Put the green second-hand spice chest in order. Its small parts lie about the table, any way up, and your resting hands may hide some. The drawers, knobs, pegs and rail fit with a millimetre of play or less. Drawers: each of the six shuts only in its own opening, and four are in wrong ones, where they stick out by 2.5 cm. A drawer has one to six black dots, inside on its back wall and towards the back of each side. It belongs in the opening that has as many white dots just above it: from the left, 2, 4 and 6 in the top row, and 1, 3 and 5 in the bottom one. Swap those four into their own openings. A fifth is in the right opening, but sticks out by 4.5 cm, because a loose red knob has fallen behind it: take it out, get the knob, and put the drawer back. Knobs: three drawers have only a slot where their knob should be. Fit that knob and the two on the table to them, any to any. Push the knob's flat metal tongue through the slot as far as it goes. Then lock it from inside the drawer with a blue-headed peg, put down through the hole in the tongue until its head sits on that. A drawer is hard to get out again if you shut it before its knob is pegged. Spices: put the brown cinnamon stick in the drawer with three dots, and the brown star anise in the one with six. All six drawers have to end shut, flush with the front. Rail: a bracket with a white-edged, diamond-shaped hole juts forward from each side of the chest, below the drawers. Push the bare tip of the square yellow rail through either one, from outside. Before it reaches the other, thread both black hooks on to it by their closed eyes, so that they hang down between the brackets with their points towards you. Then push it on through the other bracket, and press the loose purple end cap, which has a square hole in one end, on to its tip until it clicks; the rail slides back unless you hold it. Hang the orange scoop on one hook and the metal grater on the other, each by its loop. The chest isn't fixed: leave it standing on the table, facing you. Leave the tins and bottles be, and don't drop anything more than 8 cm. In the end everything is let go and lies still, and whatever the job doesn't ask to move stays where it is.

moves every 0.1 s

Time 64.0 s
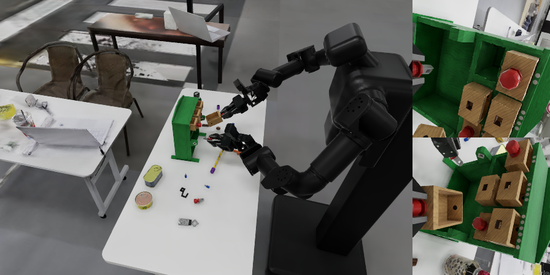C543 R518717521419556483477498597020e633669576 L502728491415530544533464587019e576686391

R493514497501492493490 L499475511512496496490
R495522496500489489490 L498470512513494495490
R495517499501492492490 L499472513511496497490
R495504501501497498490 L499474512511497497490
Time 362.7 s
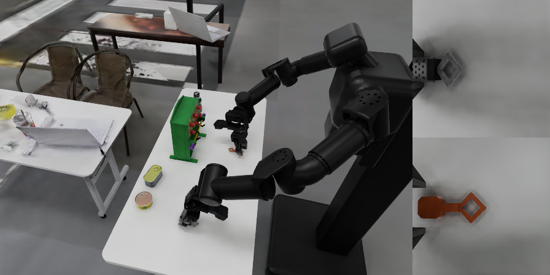C543 R545753492522597487550500586046e597672547 L474757395458591504490500401028e559655375

R496506503
R497507500
R498505500
R499504500e494493499
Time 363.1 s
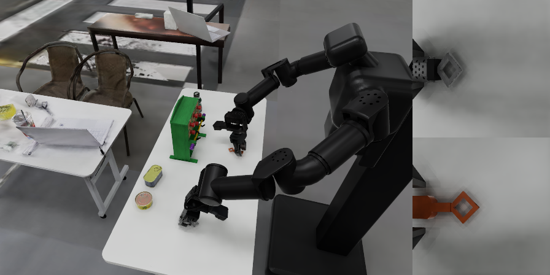C543 R544756493522597487550500586046e596672546 L474757395458591504490500401028e559655375

R499504501e493492500
R497503504
R497502502
R499501499499500500460
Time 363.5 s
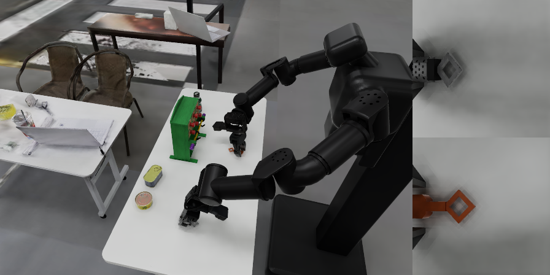C543 R544757493522597487550500586040e595670546 L474757395458591504490500401028e559655375

R500500499499500500460
R500500500500500500466
R499500500500500500476
R499500500500500500476
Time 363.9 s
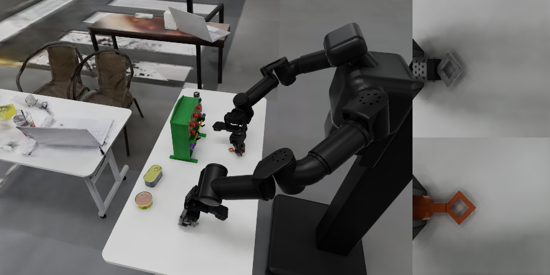C543 R544757493522597487550500587025e595670546 L474757395458591504490500401028e559654375

R500500500500500500476
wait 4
R500489500 L500489500
R500478500 L500478500
R493477505503499508490 L498482501
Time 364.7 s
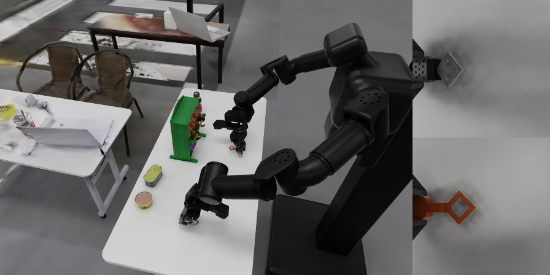C543 R544753493520597488550500587025e595669548 L474753395459591504490500401028e559652373

R486482509506497515490 L498492502
R485488511506496517490
R483492512506497517490
R483496514507497517490e505492515
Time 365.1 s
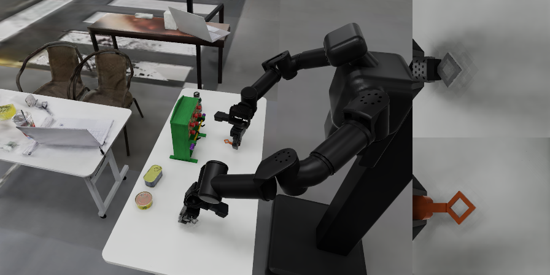C543 R537748497499600496546504589025e598667555 L474752395458591504490500401028e559652372

R484497513507497517490e505493513
R483497515508497517490
R483498514507497517490
R484499513507497517490
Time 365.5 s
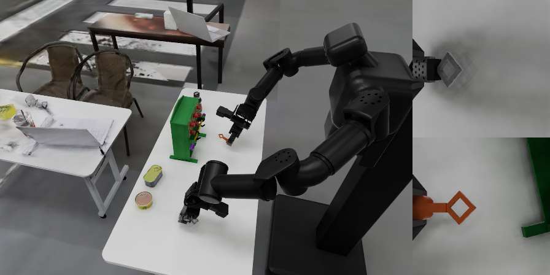C543 R528747503470595507541506591025e600665559 L474752395458591504490500401028e559652372

R485500513507497517490
R486501513506496516490
R486502513506497516490
R485502514507498516490
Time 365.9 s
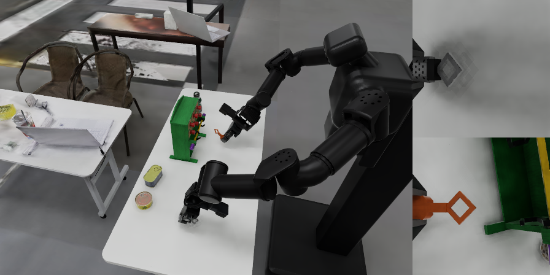C543 R520746509447583514535507594025e603667561 L474752395458591504490500401028e559652372

R486503513507497516490
R486503514507497516490
R486504515507497516490e510514496
R486505515507498516490e510516494
